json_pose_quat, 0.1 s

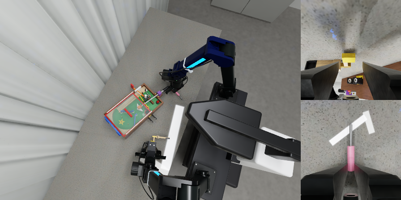R 271 -189 20, -15 9 -99, 49 87 1, 12. L 285 213 39, 18 -61 -77, 96 27 2, 40. Camera 303 190 962, 11 -26 -96, -92 -39 0
{"right": {"position": [0.271, -0.189, 0.020], "rotation": [0.082, -0.252, -0.964, -0.025], "gripper": 0.012}, "left": {"position": [0.285, 0.213, 0.039], "rotation": [0.272, 0.572, 0.748, -0.197], "gripper": 0.040}}

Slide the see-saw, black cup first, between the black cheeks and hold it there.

{"right": {"gripper": 0.000}, "left": {"position": [0.283, 0.212, 0.039], "rotation": [0.272, 0.570, 0.749, -0.202]}}
